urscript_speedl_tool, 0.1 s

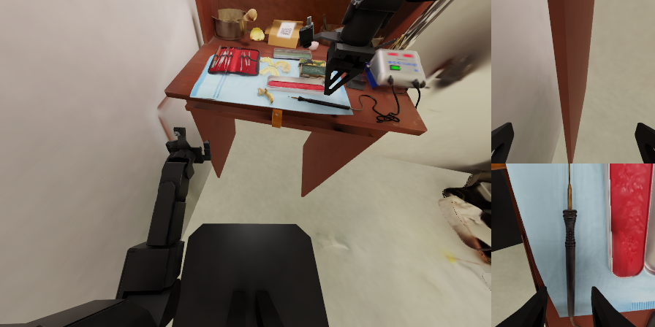R 212 199 341, 0 100 0, 30 0 96, 37. L -194 425 342, 3 34 94, 100 1 -3, 100. Base. Camera 254, 1 87 50, 100 -1 0

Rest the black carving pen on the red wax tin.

speedl(in_tool([0.000, 0.032, 0.007, -0.15, 0.08, 0.03]), a=5) # right
rq_move(163) # right
speedl(in_tool([0.000, 0.000, 0.000, 0.00, 0.00, 0.00]), a=5) # left
rq_move(2) # left
set_base([0.000, 0.000, 0.00])
